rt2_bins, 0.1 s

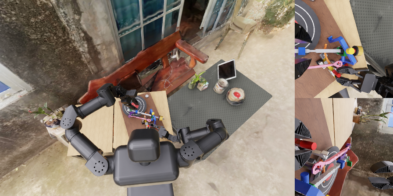R 293 -45 112, 56 81 -18, 83 -52 21, 21. L 422 46 255, -16 -48 -86, -94 33 -1, 30. Camera -93 -20 1300, 49 -3 -87, -9 -100 -2

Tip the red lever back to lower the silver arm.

0 127 127 127 121 117 130 202 128 128 128 128 128 128 173
